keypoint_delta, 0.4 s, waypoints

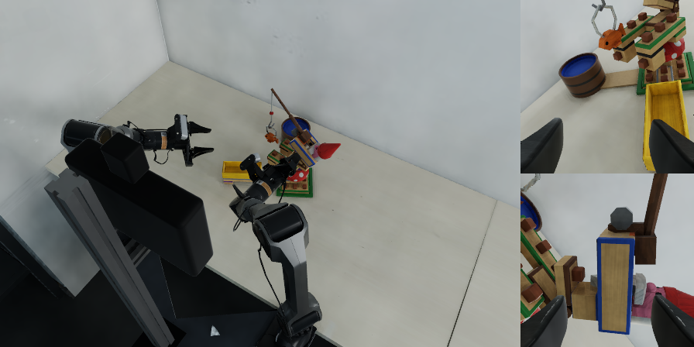R 78 963 785, 58 13 81, 51 -83 -23, 57. L -170 1000 901, 90 32 28, 16 37 -92, 57. Camera 1176, -1 79 61, 100 1 0

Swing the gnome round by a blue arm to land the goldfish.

R502499506500497503502489497 L500500500501501496500498504
